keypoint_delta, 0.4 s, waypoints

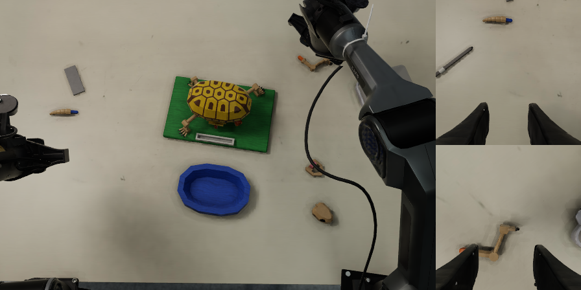R 216 788 481, 25 94 24, 78 -5 -63, 47. L -313 672 221, -1 92 40, 100 -1 4, 33. Camera 865, -1 94 33, 100 1 0

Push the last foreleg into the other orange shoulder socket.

R505512502504497509502500492 L500500500504500500495500500
